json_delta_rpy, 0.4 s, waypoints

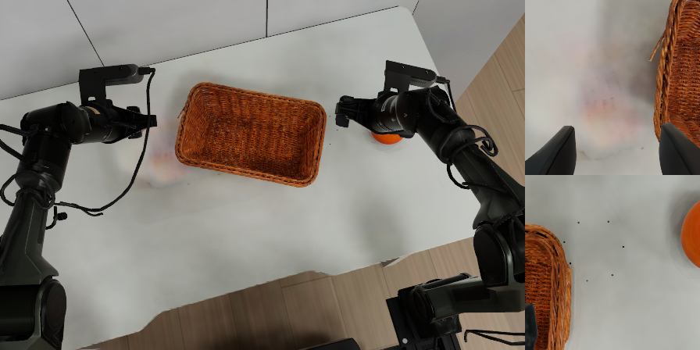R 356 -296 171, 40 5 -92, -38 -90 -22, 99. L 459 140 205, 36 -32 -88, -30 -93 22, 46. Camera 23 12 1013, 31 -9 -95, -28 -96 0

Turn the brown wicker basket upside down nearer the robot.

{"right": {"position": {"x": 10.8, "y": 57.2, "z": -7.9}, "rotation": {"roll": 6.8, "pitch": 3.8, "yaw": -2.4}}, "left": {"position": {"x": 47.5, "y": -70.7, "z": -43.3}, "rotation": {"roll": -3.3, "pitch": 4.4, "yaw": -8.6}, "grip": 0.45}}
